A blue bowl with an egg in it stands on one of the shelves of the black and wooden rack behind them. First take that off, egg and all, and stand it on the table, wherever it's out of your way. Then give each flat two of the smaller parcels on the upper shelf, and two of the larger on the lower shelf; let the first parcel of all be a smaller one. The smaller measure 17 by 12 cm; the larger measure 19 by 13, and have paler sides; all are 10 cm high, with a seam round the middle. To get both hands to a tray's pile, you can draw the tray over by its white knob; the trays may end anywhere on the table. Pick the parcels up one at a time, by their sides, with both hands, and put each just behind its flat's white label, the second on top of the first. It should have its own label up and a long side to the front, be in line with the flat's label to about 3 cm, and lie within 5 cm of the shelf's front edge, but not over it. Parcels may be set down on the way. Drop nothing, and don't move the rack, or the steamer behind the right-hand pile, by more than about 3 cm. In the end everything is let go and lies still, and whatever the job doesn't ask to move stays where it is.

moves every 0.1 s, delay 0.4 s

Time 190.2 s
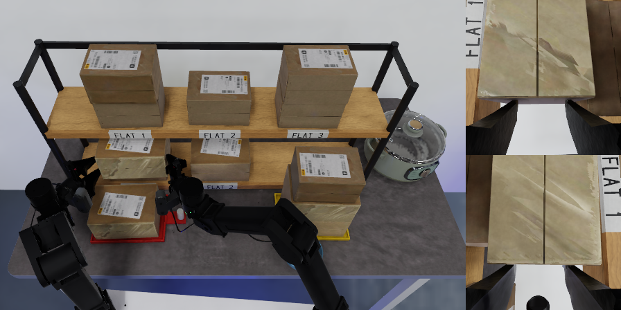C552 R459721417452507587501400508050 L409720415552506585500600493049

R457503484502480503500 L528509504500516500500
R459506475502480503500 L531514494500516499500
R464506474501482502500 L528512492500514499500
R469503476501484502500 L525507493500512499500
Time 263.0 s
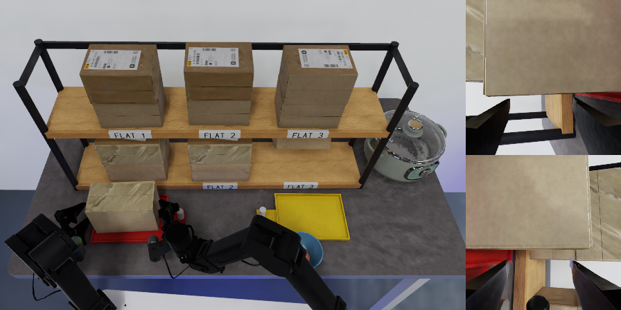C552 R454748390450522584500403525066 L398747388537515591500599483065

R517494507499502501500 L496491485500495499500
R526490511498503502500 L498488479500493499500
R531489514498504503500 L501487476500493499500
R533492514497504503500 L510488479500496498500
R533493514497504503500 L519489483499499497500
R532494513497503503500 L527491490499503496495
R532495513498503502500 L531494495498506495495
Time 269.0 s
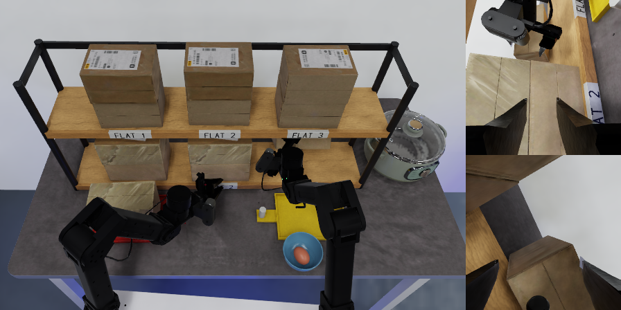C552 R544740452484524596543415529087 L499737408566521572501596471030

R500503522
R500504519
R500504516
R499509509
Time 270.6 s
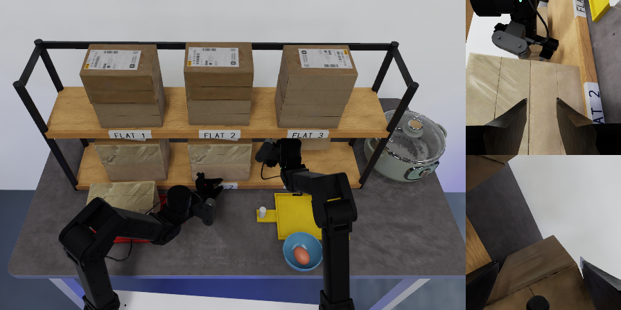C552 R544744463484526595543415530088 L499737408566521572501596471030

R502518482490502494500
R502519481490501494500
R502521481490501494500
R502521482489500494500
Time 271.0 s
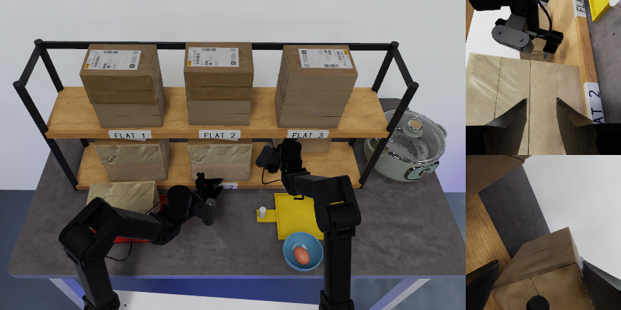C552 R545745458486533593540416536088 L499737408566521572501596471030

R502521484490500495500
R502522485490500495500
R502524486491500496500
R501525486491500497500
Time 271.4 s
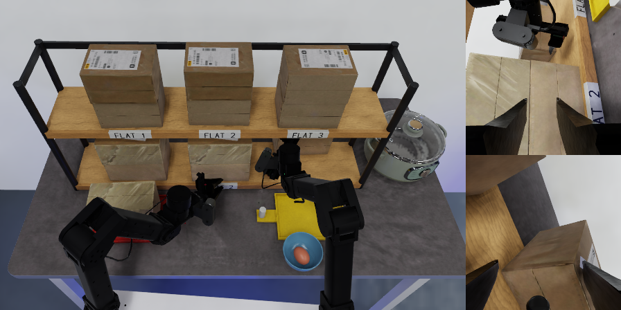C552 R545747452490540591536416541088 L499737408566521572501596471030

R501526485490500497500
R501525487490500497500
R501525485491500498500
R501525483491500498500
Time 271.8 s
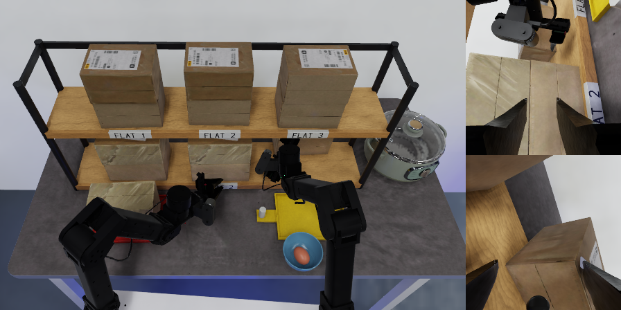C552 R546747450491542590534416543088 L499737408566521572501596471030

R501525485491500498500
R500525488491500498500
R500525490491500498500
R500525490491500498500
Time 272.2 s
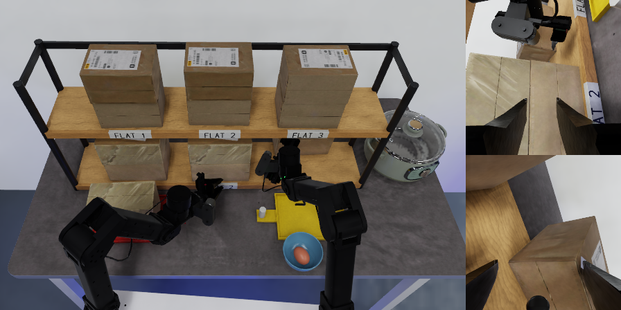C552 R546747448491543590534416543088 L499737408566521572501596471030

R500525490491500498500
R500524490491499498500
R500524490491499498500
R501524490491499498500
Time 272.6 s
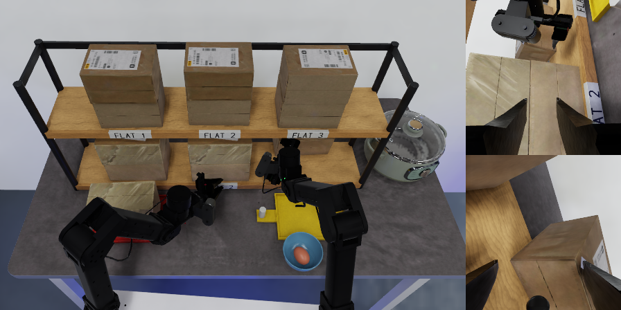C552 R546748448491543590534416543088 L499737408566521572501596471030

R500523490491499498500
R501517494492499499500
R502512498493499499500
R501511501495499499500
R498509504497499500500
R497506507499499501500
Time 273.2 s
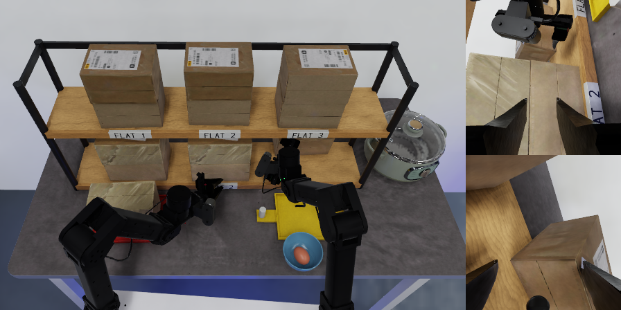C552 R546748448492543590534416543089 L499737408566521572501596471030

R497503510501499503500
R497501512503499504500
R496500513504499505500
R496499513504499506500
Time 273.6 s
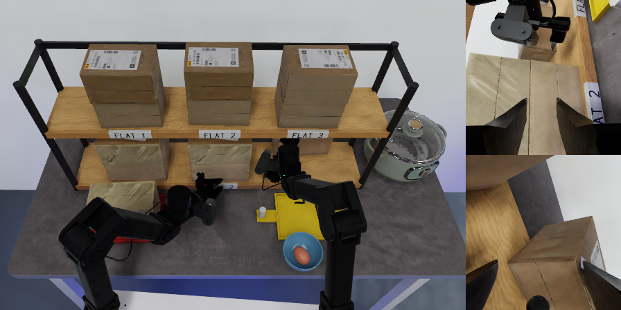C552 R546747450492544590534417544089 L499737408566521572501596471030

R497500513504499506500
R497499513504498506500
R497498513504498505500
R497498512503499504500
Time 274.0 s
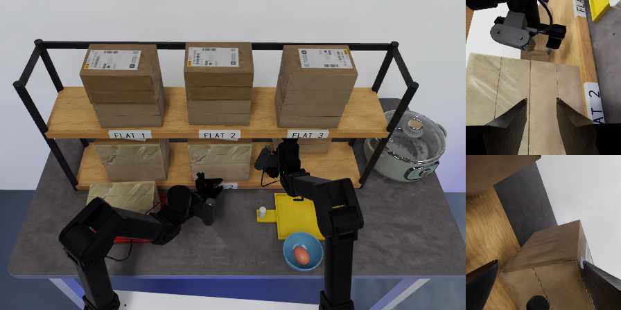C552 R545746455490538592538416539089 L499737408566521572501596471030

R497498511502499503500
R498495509503499502500
R498492506504499502500
R499491507504500501500
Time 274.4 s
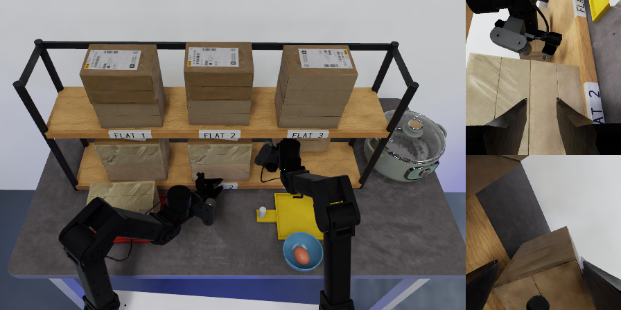C552 R544745460487532594542416535089 L499737408566521572501596471030

R499490508504500501500
R499491513504500502500
R500493517503500502500
R501494519503500503500
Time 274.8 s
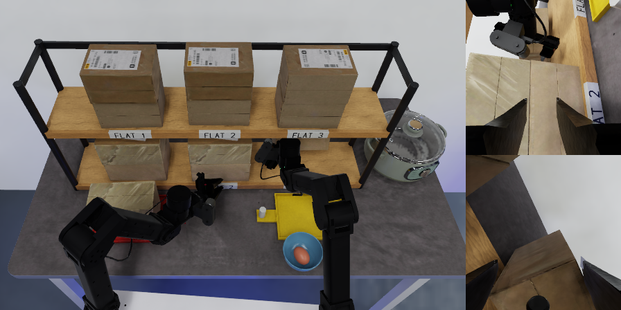C552 R544744462486530594544417533089 L499737408566521572501596471030

R500493517503500503500
R500493514502500502500
R499493511
R500493510502500502500
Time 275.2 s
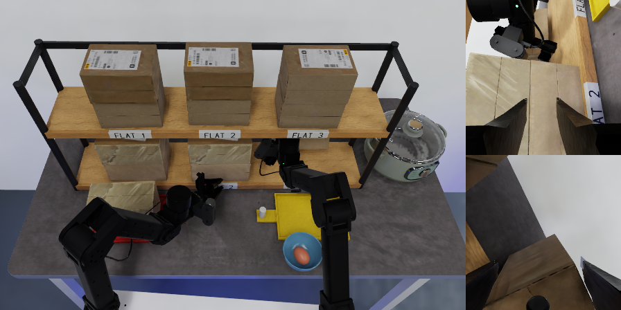C552 R544744467485529595545417533088 L499737408566521572501596471030

R500494510502500502500
R501494511502500502500
R501494509502500502500
R500494506
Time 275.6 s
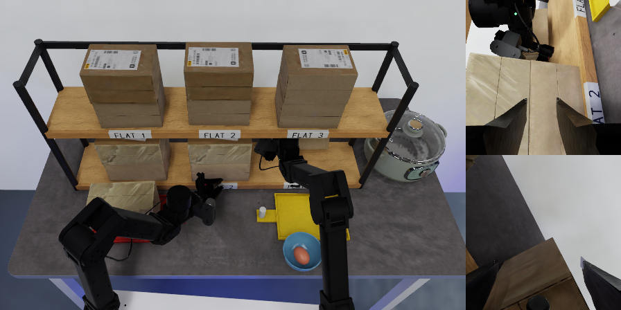C552 R544744471485529594547418533088 L499737408566521572501596471030

R500494506
R500493505
R500493504
R500493503
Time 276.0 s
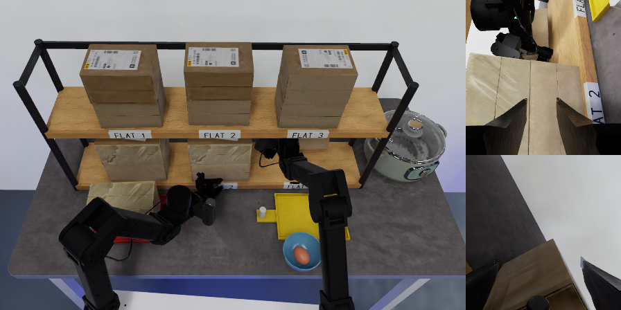C552 R544744473484530594548419534088 L499737408566521572501596471030

R500492503
R500492503
R500492503
R500493503
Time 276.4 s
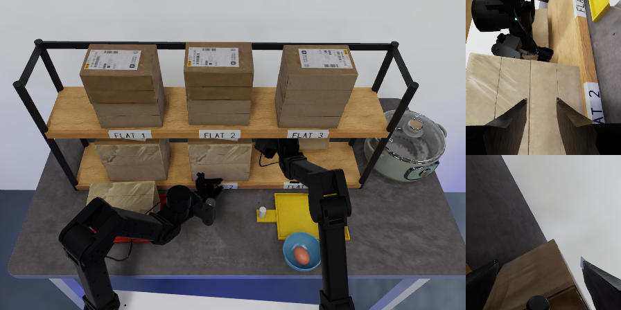C552 R544745474484530594549420534088 L499737408566521572501596471030

R500495502
R500498501
hold
hold
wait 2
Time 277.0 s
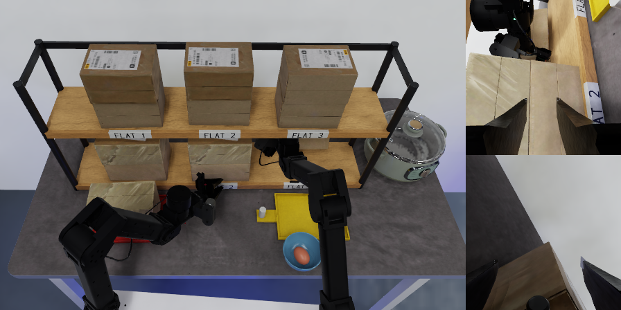C552 R543743474484528595549419532088 L499737408566521572501596471030

R501504500499500500500
R502508499498500500500
R502511498497500500500
R501511498496500499500
R501511495496500499500
R501509493496500499500
R501507490497500499500
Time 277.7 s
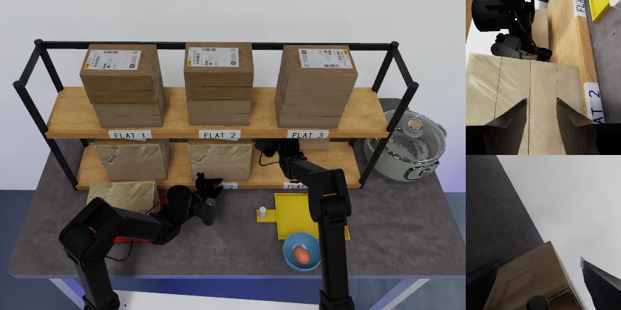C552 R544744475484528594549419533088 L499737408566521572501596471030

R501508487496500499500
R501509486495500499500
R501510485495500499500
R501511485494500498500
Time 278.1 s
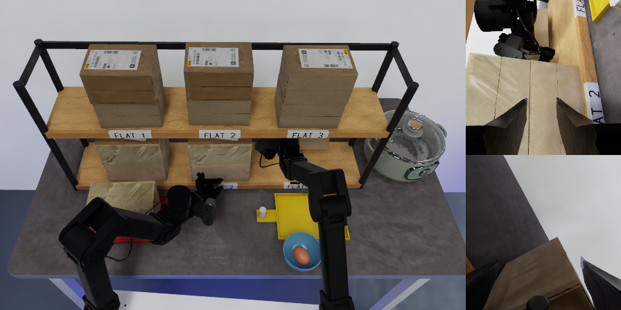C552 R544746473483531594549420535088 L499737408566521572501596471030

R501512485493500498500
R501514485492501498500
R502515485492501498500
R503517484491501498500
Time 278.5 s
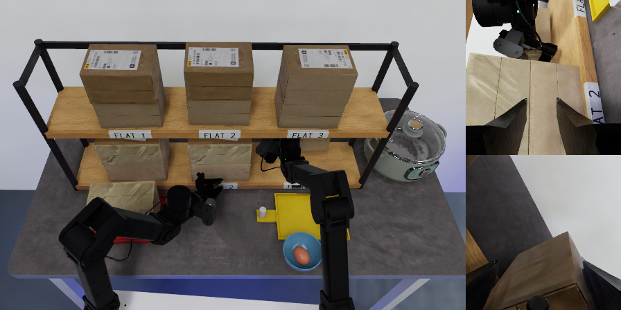C552 R544747469483533593548421537088 L499737408566521572501596471030

R503519483491500498500
R502522483490500498500
R501526483490500498500
R501526482490500498500
